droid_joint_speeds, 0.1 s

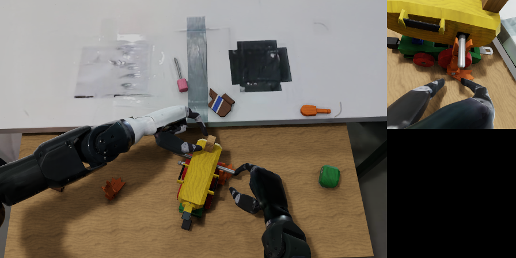R joints -5 6 0 -7 -60 10 28, 425 -97 -27, 26 64 -72, 96 -22 15, 28, tips 0 103 169, 1 149 187, -13 98 116, -31 103 119, -51 105 116. L joints -60 38 -71 9 -33 15 -2, 474 -21 92, -28 -89 -37, 95 -30 0, 27, tips 36 92 174, 37 137 184, 37 94 119, 53 96 115, 70 102 112. Camera 126 -17 905, 42 2 -91, 4 -100 0

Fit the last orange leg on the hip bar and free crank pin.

[0.00, 0.00, 0.00, 0.00, 0.00, 0.00, 0.00, 0.61, 0.000, 0.000, 0.000, 0.000, 0.000, 0.000, 0.000, 0.000, 0.000, 0.000, 0.000, 0.000, 0.000, 0.000, 0.000, -0.01, 0.01, 0.00, 0.01, 0.01, 0.00, 0.01, 0.62, 0.000, 0.000, 0.000, 0.000, 0.000, 0.000, 0.000, 0.000, 0.000, 0.000, 0.000, 0.000, 0.000, 0.000, 0.000]
